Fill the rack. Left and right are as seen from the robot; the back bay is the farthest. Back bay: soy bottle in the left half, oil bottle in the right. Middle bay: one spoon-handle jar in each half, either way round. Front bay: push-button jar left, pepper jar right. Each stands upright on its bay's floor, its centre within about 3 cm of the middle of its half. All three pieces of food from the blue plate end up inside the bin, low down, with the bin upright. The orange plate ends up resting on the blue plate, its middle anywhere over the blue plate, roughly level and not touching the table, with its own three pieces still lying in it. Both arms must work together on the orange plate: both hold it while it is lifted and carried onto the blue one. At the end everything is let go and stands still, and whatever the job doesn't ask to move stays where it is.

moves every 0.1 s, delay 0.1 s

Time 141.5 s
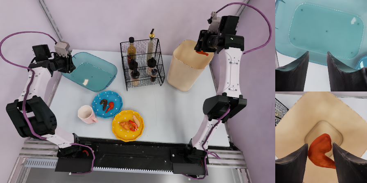C559 R585637406491560580600508505042 L406666392522559578596500473030

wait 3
R500508503498500499490
R498515506497499498490
R497529510495497496490
R496542515492496495490
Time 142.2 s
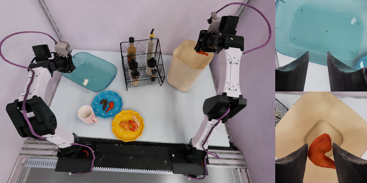C559 R586637406491560580600507506042 L406666392522559578596500473030

R494549517491496495490
R493554518489497495490
R493560516488497495490
R495560514487498495490
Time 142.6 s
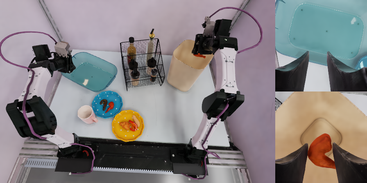C559 R585647409492565576600504508042 L406666392522559578596500473030

R496562510486499496490
R496562507486500497490
R495561504486500498490
R495562500485501499490
